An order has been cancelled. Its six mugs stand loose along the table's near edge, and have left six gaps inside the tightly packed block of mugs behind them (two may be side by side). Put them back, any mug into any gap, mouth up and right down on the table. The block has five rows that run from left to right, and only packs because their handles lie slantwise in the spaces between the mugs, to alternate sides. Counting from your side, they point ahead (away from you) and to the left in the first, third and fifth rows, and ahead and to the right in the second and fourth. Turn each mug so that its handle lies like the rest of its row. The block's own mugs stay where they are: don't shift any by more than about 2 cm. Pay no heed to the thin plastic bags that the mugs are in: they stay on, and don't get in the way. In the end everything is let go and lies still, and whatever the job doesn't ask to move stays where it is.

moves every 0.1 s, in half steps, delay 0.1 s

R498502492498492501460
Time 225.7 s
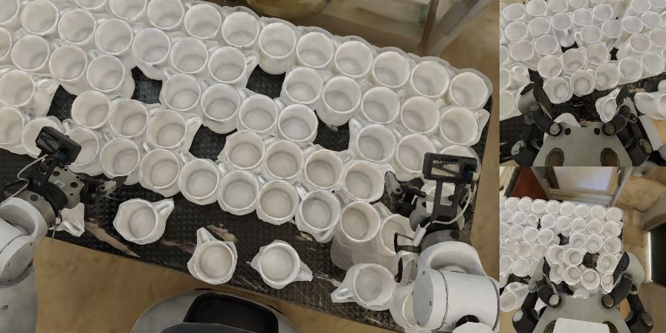C579 R571711290508559580599503489121e590720180 L426739302544558569586496449121e403725183

R496504486494484500460
R500508475489476499460e539462469
R500512467487470499460e551450459
R507518463486468495465
R505522464484468496479
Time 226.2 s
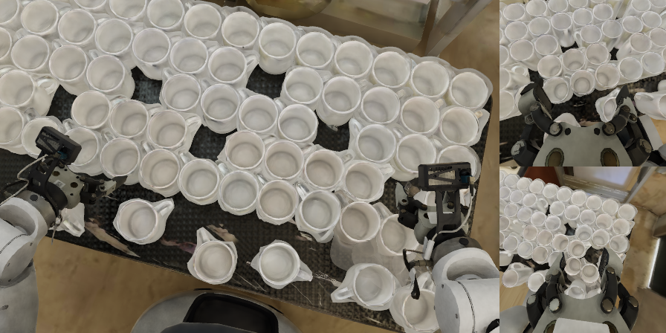C579 R568713284490565575599503510058e596714175 L426739302544558569586496449121e403725183

R503524464484466496493e537450467
R503526466486466495500e543438466
R507532465485468491500
R503534464485468491500
R499536465487466491500e530442482
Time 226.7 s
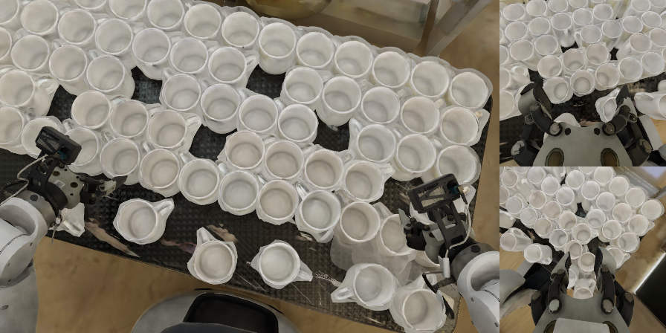C579 R567719275471574560591503541044e603704168 L426739302544558569586496449121e403725183

R499536465487466491500e533432483
R504544460484466488500
R500542463487466489500
R499540465489466490500e517458502
R497538466489466490500e518456506
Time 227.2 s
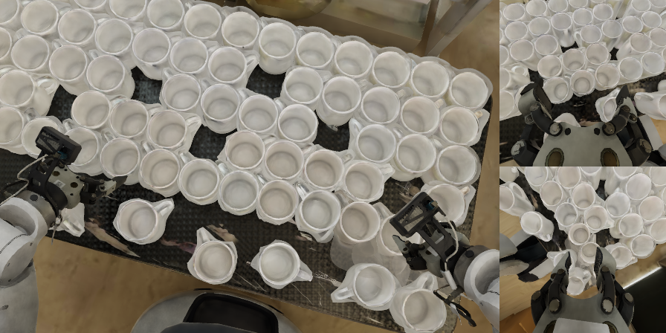C579 R565728266461582541574502567044e608694166 L426739302544558569586496449121e403725183

R500540463490464486500
R499538465492464486500
R498538468493466487500
R494538469493466489500e506488515
R494538469494464487500e508482514
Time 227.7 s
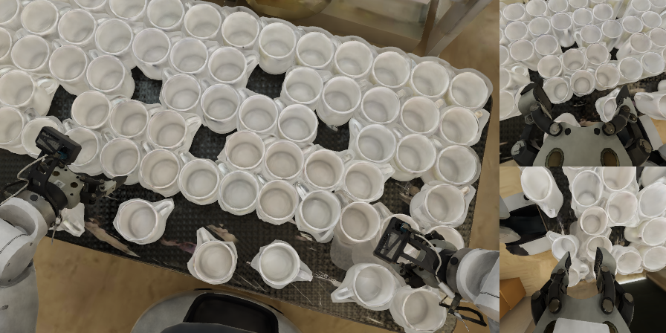C579 R564738257460589521549501587044e610690168 L426739302544558569586496449121e403725183

R499536465494464485500
R497534466496464486500
R494534469496464486500
R493534467496464486500e509476512
R489530468499464488500e522430519
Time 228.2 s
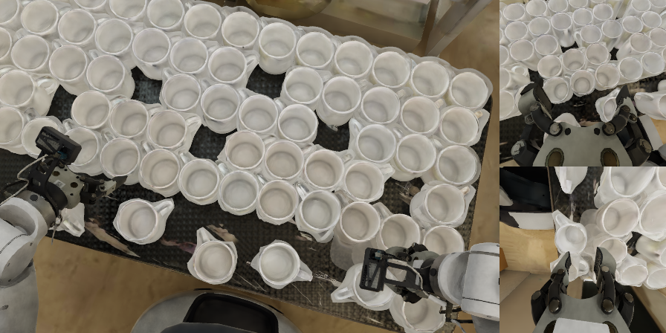C579 R563748248467594505519501598044e611688171 L426739302544558569586496449121e403725183

R503524464500464484500
R505522464501462481500
R507516471503470487500e512414524
R508516467503466487500e509412525
R510514466502466485500e506418523
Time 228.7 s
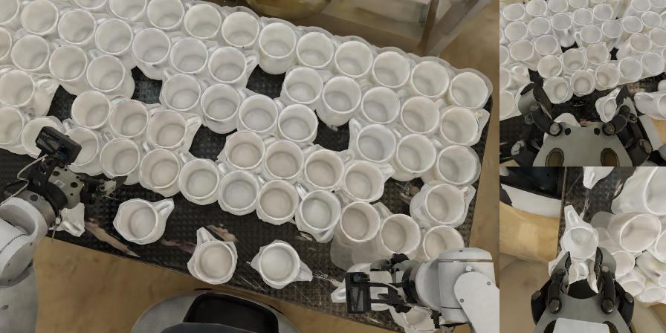C579 R561753243474597499497501600044e614675176 L426739302544558569586496449121e403725183

R510514466502466485500e504428522
R510508475503474487500e502446516
R509504481503480489500e501460510
R503500489502484493500
R499500490503486495500
